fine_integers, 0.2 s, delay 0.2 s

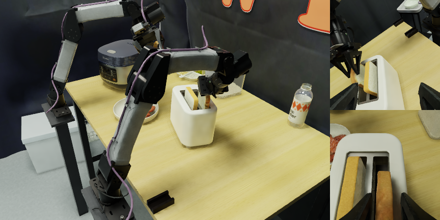R 454 -185 209, 23 73 -65, 95 -31 -2, 31. L 336 -6 324, -18 -89 -41, -83 37 -42, 65. Camera -150 -873 697, 44 72 -54, 85 -53 0
45408,-18510,20942,-20066,-14324,-9084,3067,33556,-645,32374,9442,-19921,11338,6515

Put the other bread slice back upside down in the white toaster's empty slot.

45283,-18547,20021,-20039,-14450,-9319,3194,33571,-650,32366,9430,-19934,11350,6573
